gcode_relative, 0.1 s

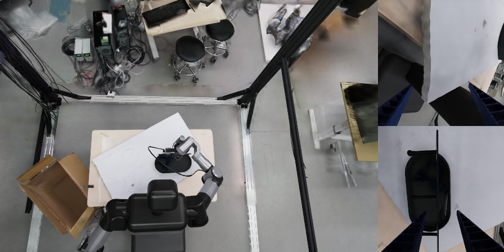R 399 -135 203, -1 26 -97, 100 4 0, 56. L -4 249 32, 48 -50 -72, 49 -53 69, 102. Camera 13 8 2152, 29 -13 -95, -4 -99 12

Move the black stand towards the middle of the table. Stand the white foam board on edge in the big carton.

T1 G91 G1 X-0.4 Y0.3 Z-1.5 A0.0 B0.0 C0.0 S15.3
T2 G91 G1 X7.4 Y-6.5 Z-6.3 A-1.7 B-1.1 C-0.1 S103.3
